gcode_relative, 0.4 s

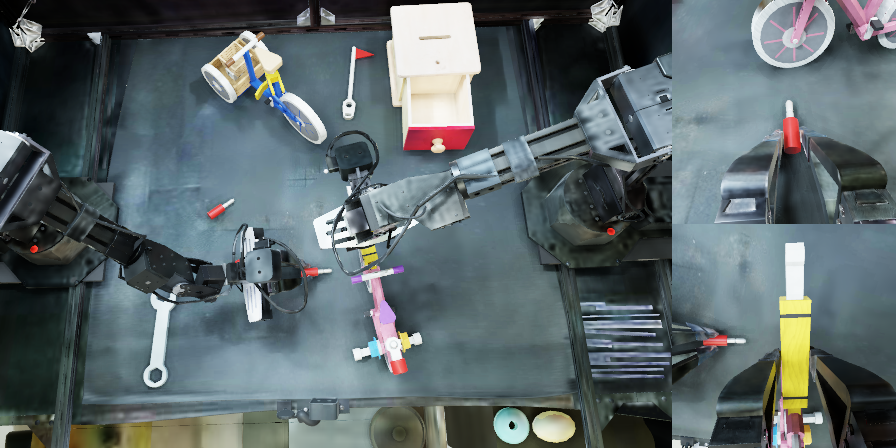R -52 -72 113, 19 4 -98, 22 -98 1, 21. L -92 28 23, 11 -85 -52, -99 -9 -7, 13. Camera -290 -27 914, 30 0 -95, -3 -100 -1

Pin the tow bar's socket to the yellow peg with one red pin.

T1 G91 G1 X0.0 Y0.0 Z0.0 A0.0 B0.0 C0.0 S0.0
T2 G91 G1 X-0.6 Y-1.9 Z16.0 A1.4 B-15.4 C-0.2 S0.0
